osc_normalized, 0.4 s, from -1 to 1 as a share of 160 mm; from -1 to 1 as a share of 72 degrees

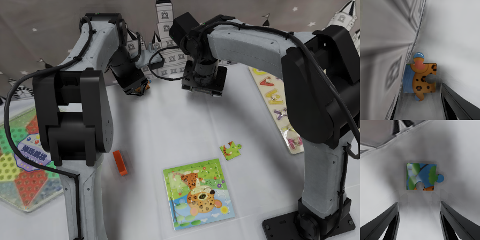R 390 -97 36, 14 -8 -99, -47 -88 1, 55. L 466 77 14, 3 -18 -98, -96 -27 2, 55. Camera 7 67 684, 43 -11 -90, -25 -97 0

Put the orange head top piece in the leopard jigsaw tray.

[-0.004, 0.000, 0.003, -0.003, 0.000, 0.000, -0.13, 0.008, 0.006, -0.002, 0.000, -0.001, 0.003, -0.12]
